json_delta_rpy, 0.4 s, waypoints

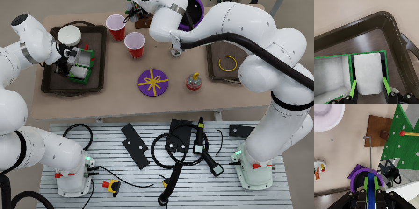R 611 -25 184, 51 -18 -84, 85 27 45, 14. L 406 399 52, -7 -23 -97, -96 28 0, 51. Camera -223 25 1105, 38 -1 -93, -6 -100 -1

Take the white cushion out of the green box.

{"right": {"position": {"x": 19.9, "y": 11.2, "z": -5.2}, "rotation": {"roll": -14.4, "pitch": -2.3, "yaw": 23.9}, "grip": 0.00}, "left": {"position": {"x": -0.1, "y": -0.2, "z": 0.0}, "grip": 0.12}}
